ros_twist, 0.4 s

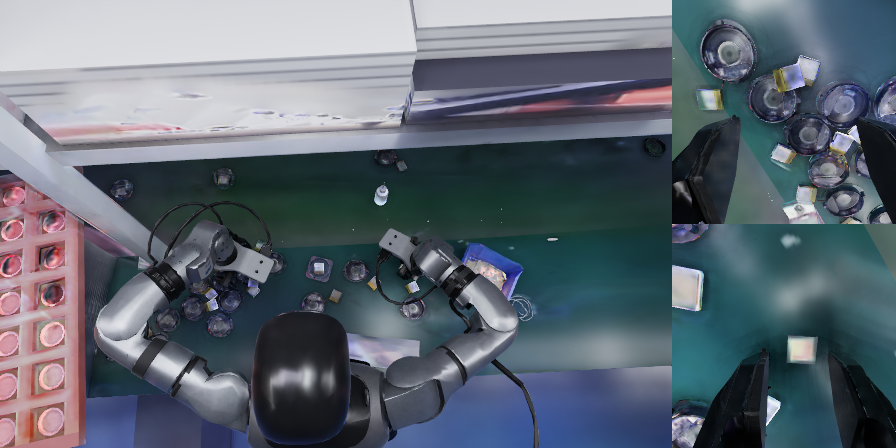R 268 -194 17, 11 17 -98, 79 -61 -2, 33. L 254 159 102, -6 -12 -99, -91 41 1, 65. Camera 6 -29 1000, 36 -1 -93, -4 -100 0

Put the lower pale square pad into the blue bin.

right_twist: {linear: {x: 0.001, y: 0.001, z: -0.013}, angular: {x: 0.00, y: 0.00, z: 0.00}}
right_gripper: {position: 0.033}
left_twist: {linear: {x: 0.000, y: 0.000, z: 0.000}, angular: {x: 0.00, y: 0.00, z: 0.00}}
left_gripper: {position: 0.066}
